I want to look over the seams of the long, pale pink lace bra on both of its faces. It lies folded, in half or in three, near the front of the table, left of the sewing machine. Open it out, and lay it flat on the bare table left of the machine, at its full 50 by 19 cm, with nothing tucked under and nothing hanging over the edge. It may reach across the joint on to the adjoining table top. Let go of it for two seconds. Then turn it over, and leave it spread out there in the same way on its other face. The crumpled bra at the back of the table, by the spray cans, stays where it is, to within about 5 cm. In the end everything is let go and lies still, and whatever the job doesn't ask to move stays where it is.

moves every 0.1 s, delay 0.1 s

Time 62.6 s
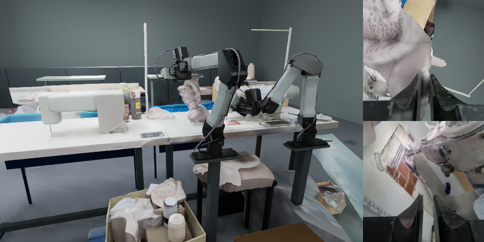C516 R579574562465511593548417528012 L507529569496529596488405528009

R541492493489510497500 L474536496499507507491
R534494495491509498500 L481531498498506505491
R533493495491509497506 L483530497499508506492
R534491495490510497506 L482530495500509508492
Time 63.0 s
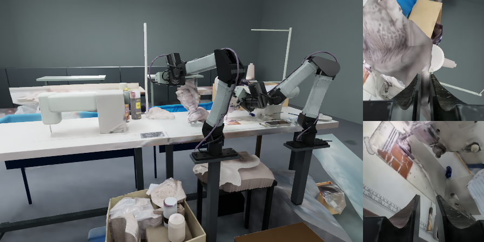C516 R588569560470518594554422532018 L499537567498528596495404528009

R539481494489511500500 L474535492500508510491
R532483496492509500500 L482531495499507507492
R534488500491510498508 L483530496499508507492
R536493503489510496508 L481530495499509509492
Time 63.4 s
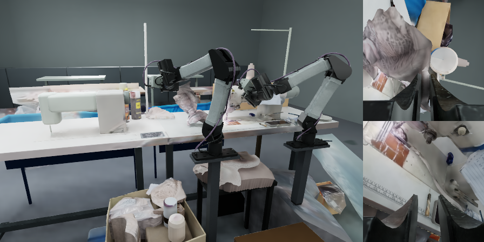C516 R595562558475525593561429535024 L492544564499528596505404528009

R539488505487511499506 L473537492499509509491
R538485507486510502509 L471540492499508507491
R536488508485509502509 L472538493500509506491
R534492508483507501505 L473535494501509506491
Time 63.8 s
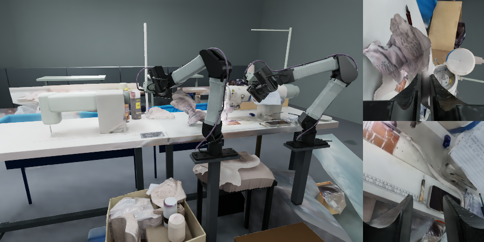C516 R605556561483533593569436535036 L482554562502529596515405528009

R532494507482506501509 L472533495502509505491
R531492506482505502509 L470529496503509505491
R530492505482505502506 L469526497503509505491
R529492504482505503508 L468527496503509504491
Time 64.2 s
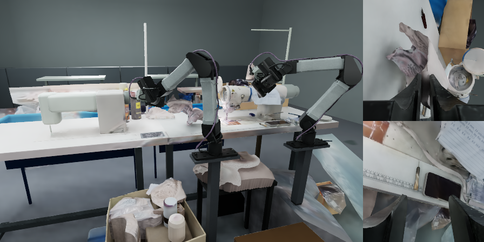C516 R614551565489545589576446537047 L472565559505528596520406527009

R528492504482504503508 L469529495503509503492
R527492503481504504505 L471532495502509502491
R526491502481504504509 L473534494502509500491
R524491502481503504509 L474535494501509499491
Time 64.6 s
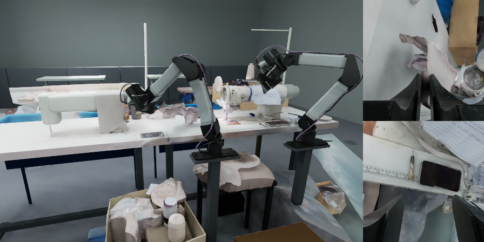C516 R624546569493555583583458536056 L460573558508526596529407522009

R523495502480502504506 L475537492501508497491
R523497502479502504509 L476538492502508496491
R522497501479501504509 L477539492503508494491
R520495500479500504505 L477539493504509493491
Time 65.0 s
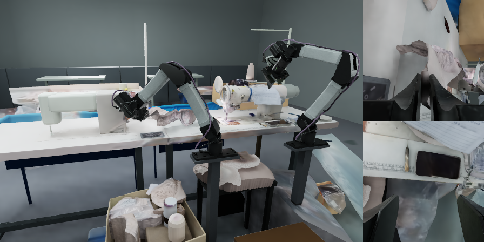C516 R633540573495566575590470532068 L448582556512524596536409518009

R519495500479499505509 L478538493505509492491
R518496499480499505508 L481536493505509491491
R516498497481499505506 L486533493504508490491
R512501494483498504500 L491530493503507489491
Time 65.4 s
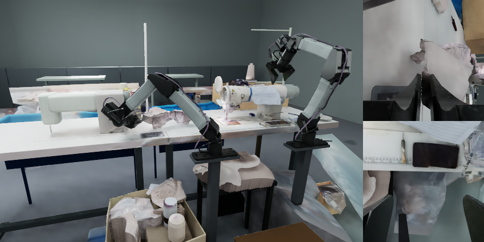C516 R641536578495575566594481528078 L437591555518519597541409510009

R505504492486496503500 L501524493502505488491
R505503493487497503508 L509519493500503487491
R507501495487498503508 L513515494499502486491
R510499498488499503506 L512513497499502487492
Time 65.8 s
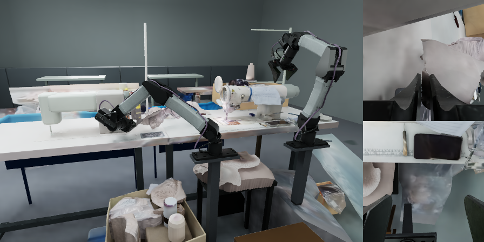C516 R644534578493580560595488528083 L433595554521516596542410506009

R509501497488499503500 L511513497499501488491
R506503495488498503500 L510513498499501488491
R505502495489498503500 L509513498498501488492
R505502495489498502500 L508513498497500489491
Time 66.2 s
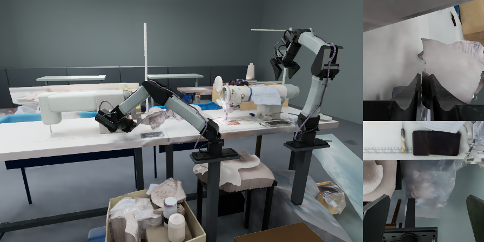C516 R647532580492583556596492526086 L434595554523514596540408504009

R506502495489499502500 L507511498497500491491
R504504494490498502500 L506507500497500494491
R502506493491498502500 L505506500497500496492
R500507492492497501500 L503504501
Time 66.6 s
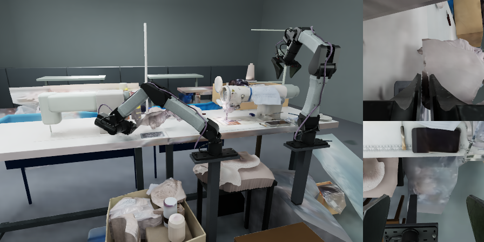C516 R649531580491585553597495525086 L434597552523514596533406505009

R499505494493497501500 L502504502
R500505495494498501500 L500503502
R500505496494498501500 L500503502
R500505496495498501500 L499502503
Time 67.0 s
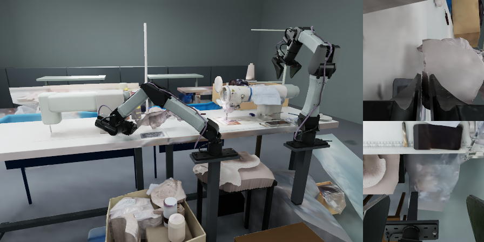C516 R649531580490586550597496526086 L435597552524514596530405506009

R500503497496498500500 L499502502
R499501498 L499502502
L499501502
L500501502
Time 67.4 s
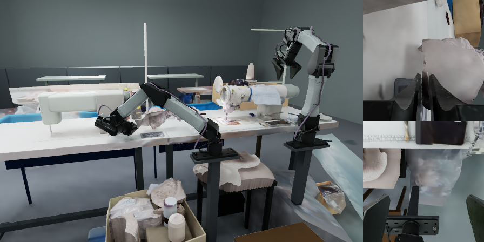C516 R649532579489588547596497527086 L435597552524514596531405506009

L500501502
hold
hold
hold
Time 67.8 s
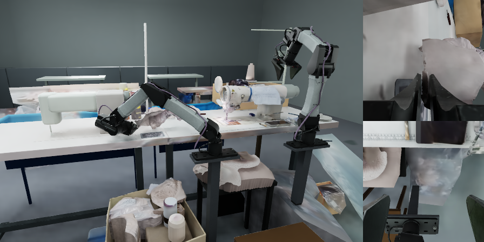C516 R649532578489588546596497528086 L435598552524515596531405507009

hold
hold
hold
hold
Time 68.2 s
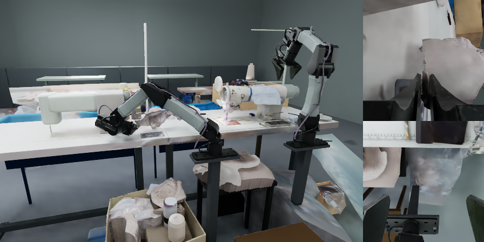C516 R649532579489588546596497528086 L435598552524515596531405507009

hold
hold
hold
hold
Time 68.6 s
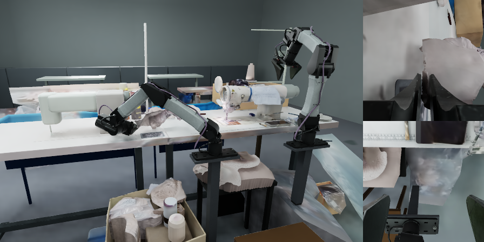C516 R649532579489588546596497528086 L435598552524515596531405507009

hold
hold
hold
hold
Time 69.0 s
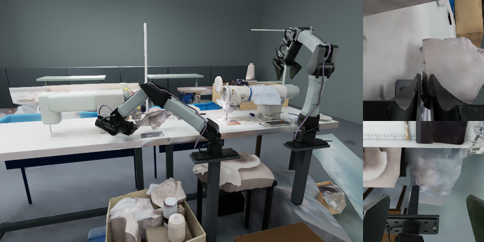C516 R649532579489588546596497528086 L435598553524515596532405507009

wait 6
R486502495502497502500
R472503490504494503500
R462505486505492504500
R458502483507492505496
R459500484508494506500
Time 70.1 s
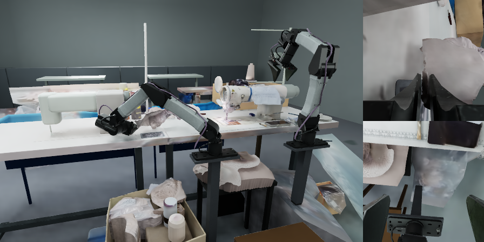C516 R640535576484588545593499536086 L435598553524515596532405507009

R460500487508495505500
R460502488508496505500
R460502489508496505500
R463502489508496506500
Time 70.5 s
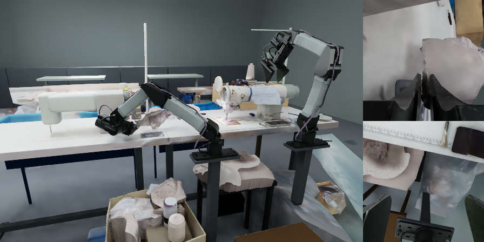C516 R626536570475585547589501546083 L435598553524515596532405507009

R463500489509496506494
R462500489509496507494
R461500490509496507500
R461500491509496507500
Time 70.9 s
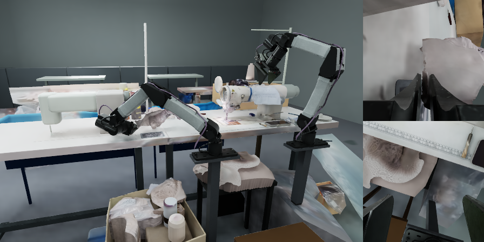C516 R613538565467581548583502555078 L435598553524515596531405507009

R460500491509497507500
R461499491509497507500
R460499491509496508494
R460500492508496508494
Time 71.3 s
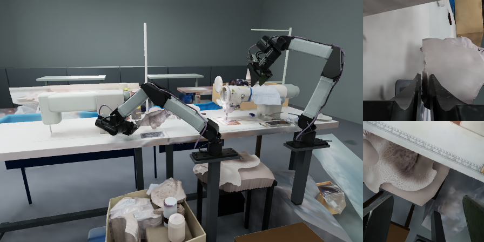C516 R600539559459577548578502563077 L435598553524515596531405507009

R460501492508496508500
R457502492507496508500
R455504492507495507500
R455506493507495506500
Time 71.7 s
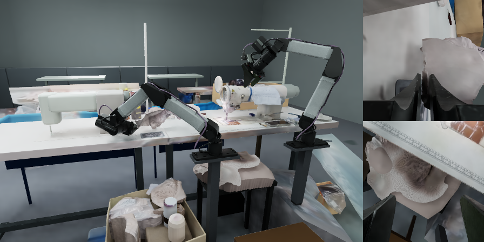C516 R587539554450572548571502570072 L435598553524515596531405507009

R455506492507495506494
R455505492507495507494
R455504492507495507500
R455505491507495507500
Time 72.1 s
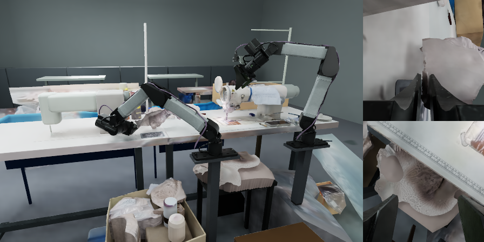C516 R574542550443568546564501577067 L435598553524515596531405507009

R455505490507494507500
R457504491506495507500
R468502495505497506500
R473501497505497506494
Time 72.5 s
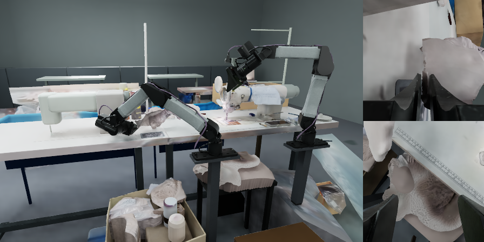C516 R561544546437564544558501582067 L435598553524515596531405507009

R476498497506497506494
R476498496506497505500
R478501496505497504500
R481501497505497503500
